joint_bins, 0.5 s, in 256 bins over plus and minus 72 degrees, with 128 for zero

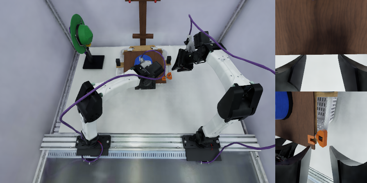R joints 6 97 89 -52 -24 16, 378 -180 192, 41 46 -79, 7 -88 -47, 36. L joints -52 110 93 -52 -26 -48, 303 5 120, 54 2 -84, 3 -100 -1, 63. Camera -117 18 842, 47 4 -88, 0 -100 -4

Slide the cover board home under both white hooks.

128 128 128 128 128 128 106 129 127 125 133 125 131 188
